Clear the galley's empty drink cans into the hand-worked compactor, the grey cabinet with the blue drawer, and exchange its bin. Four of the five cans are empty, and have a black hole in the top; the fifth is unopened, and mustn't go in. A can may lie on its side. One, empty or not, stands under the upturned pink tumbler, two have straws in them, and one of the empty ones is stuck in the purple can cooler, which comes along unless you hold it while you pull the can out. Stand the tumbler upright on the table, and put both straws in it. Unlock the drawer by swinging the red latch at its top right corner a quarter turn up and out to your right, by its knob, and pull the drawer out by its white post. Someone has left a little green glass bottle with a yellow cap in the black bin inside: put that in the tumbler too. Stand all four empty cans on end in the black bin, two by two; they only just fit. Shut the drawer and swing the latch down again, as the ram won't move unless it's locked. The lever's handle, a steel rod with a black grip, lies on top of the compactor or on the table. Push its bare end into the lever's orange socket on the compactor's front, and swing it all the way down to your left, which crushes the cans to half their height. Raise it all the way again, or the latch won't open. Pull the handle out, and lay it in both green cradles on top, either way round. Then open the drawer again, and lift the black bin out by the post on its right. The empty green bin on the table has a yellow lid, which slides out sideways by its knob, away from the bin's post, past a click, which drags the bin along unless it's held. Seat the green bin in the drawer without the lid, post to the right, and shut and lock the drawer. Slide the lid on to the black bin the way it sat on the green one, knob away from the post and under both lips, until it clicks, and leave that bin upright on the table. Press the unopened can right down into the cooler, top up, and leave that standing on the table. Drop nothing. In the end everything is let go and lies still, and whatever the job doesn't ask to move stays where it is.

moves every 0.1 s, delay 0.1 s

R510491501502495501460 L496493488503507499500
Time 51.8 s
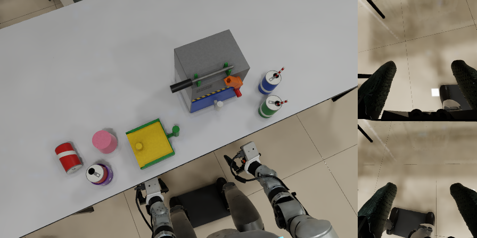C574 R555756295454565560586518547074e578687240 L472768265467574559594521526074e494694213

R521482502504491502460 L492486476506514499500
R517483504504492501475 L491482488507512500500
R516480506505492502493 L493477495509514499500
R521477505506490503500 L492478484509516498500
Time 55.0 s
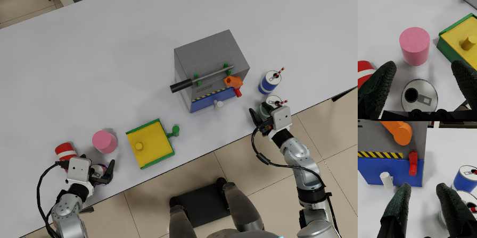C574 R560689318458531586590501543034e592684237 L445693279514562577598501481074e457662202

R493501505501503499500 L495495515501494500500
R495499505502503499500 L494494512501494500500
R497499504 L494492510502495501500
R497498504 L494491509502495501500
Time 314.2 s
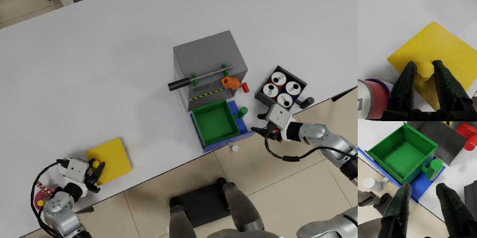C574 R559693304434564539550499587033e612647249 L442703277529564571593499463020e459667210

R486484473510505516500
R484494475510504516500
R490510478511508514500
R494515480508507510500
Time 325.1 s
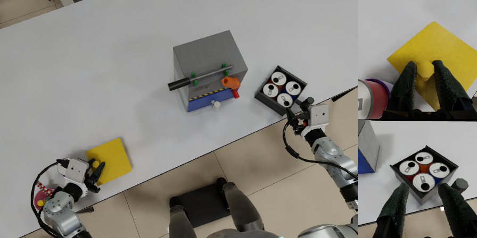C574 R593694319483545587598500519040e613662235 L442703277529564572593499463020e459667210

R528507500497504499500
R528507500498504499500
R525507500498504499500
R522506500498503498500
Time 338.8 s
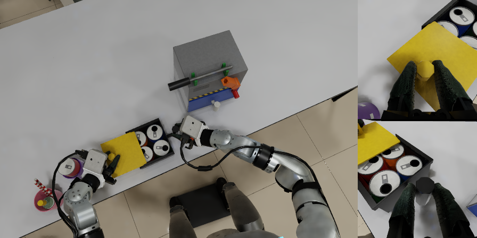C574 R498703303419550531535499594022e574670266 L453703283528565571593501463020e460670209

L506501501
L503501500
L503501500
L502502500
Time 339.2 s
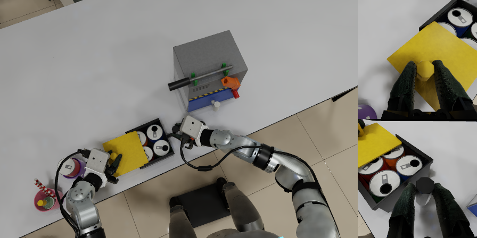C574 R498703303419550531535499594022e574670266 L454703283528565571593501463020e460670209

L502501500
hold
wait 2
L511500505500500499490
L521500509
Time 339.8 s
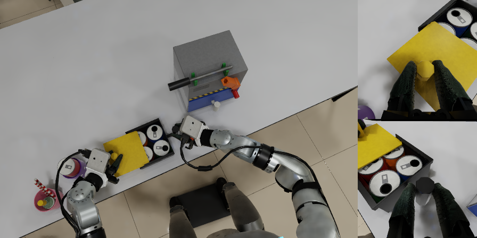C574 R498703303419550531535499594022e574670266 L455703283528565571593500462020e460670209

L527500511
L527500512500499500490
L526500511
L523499510
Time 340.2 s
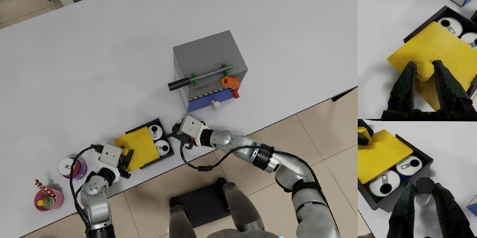C574 R498703303419550530535499594022e574670266 L464704287529564571593499463020e462673211

L517500508
L514500507
L511500506
L510500505
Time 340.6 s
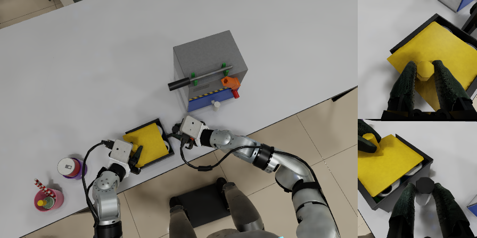C574 R498703303419550530535500594022e574670266 L470704290528564571593499464020e463675213

L507500503
L507499503500501499490
L509500504
L511500505
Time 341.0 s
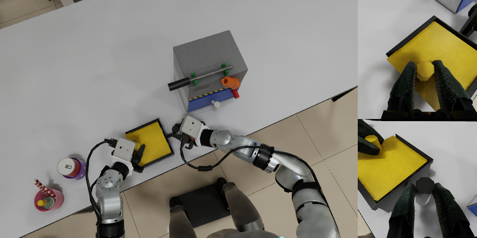C574 R498703303419550531535499594022e574670266 L472704291528564571593499464020e464675214

L510500504
L509500504
L508500503
L508500502
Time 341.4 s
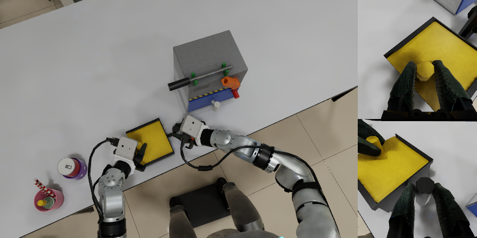C574 R498703303419550531535499594022e574670266 L473704291527565571594499465020e465676215

L508500502
L508500502
L508500502
L508500502501503499490
L508499502501503499490
R500501500500500500521 L504500501501501500523
R500501501500500500521 L499500499500500500523
R500500502500500500516 L499500499500500500518
R501497505 L498500499
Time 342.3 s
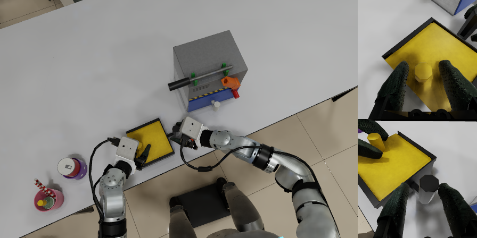C574 R498705302420552529534500594040e575670266 L473704291528564572593499464041e465676214

R510488501 L496490492
R519479497 L493480483
R523469493501501502500 L492471477
R523465490501501503500 L494467477
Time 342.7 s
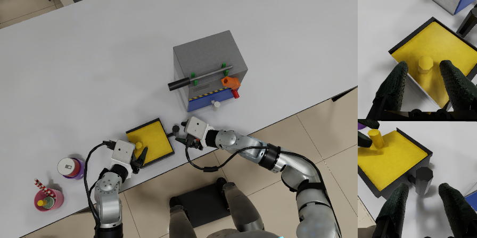C574 R503702301421553530534499594041e579669266 L471700288527565571594499465042e463674212

R525459489501501503500 L493460476
R527454489501501503500 L492456474
R516466493501500503500 L494470482
R505481497500500503500 L498487492
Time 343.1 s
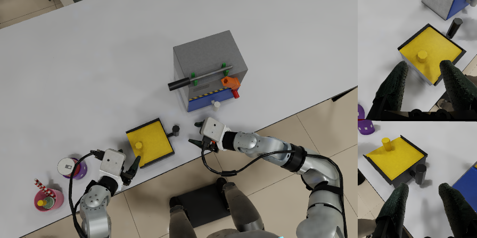C574 R513690297421553530535498594041e589665265 L468686279527564572593500465042e459668206

R500492502 L499498498
R501495505 L498501499
R501494505501502502500 L498501499
R501494506501502502500 L498501499
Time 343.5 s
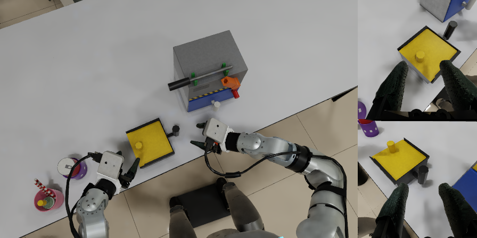C574 R513688296420552529534499594041e591664265 L468684278528564572593499464042e458667205

R501496504 L498501499
R501497503
R501499502
hold
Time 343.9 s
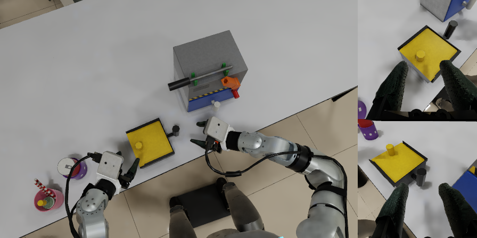C574 R513687297419551530535499594041e591664265 L468684278528564572593499464042e458667205

hold
hold
hold
hold
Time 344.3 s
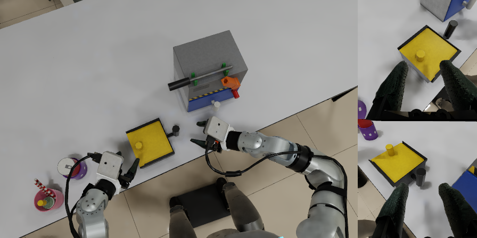C574 R513687297419551531535499594041e591664265 L468684278528564572593499464042e458667205

hold
hold
hold
hold
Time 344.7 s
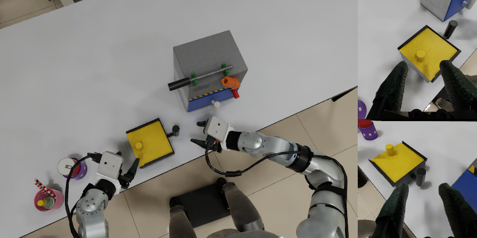C574 R513687297420551531535499594041e591664265 L468684278528564572593499464042e458667205

hold
hold
hold
hold
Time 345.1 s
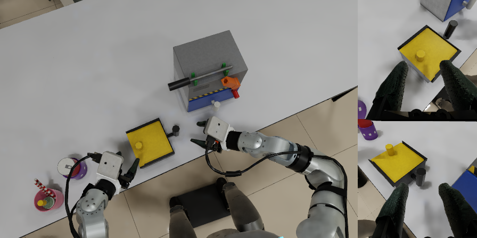C574 R513687297420551531535499594041e591664265 L468684278528564572593499464042e458667205

done
